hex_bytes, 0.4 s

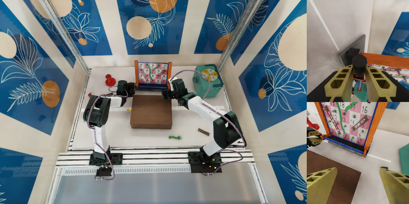R 109 808 550, -25 66 71, 94 -1 33, 89. L -155 899 653, 32 50 81, 5 -86 51, 22. Camera 973, -1 87 50, 100 1 0

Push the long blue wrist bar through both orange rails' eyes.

8008008008008008000967CC7FA805800800800FFF
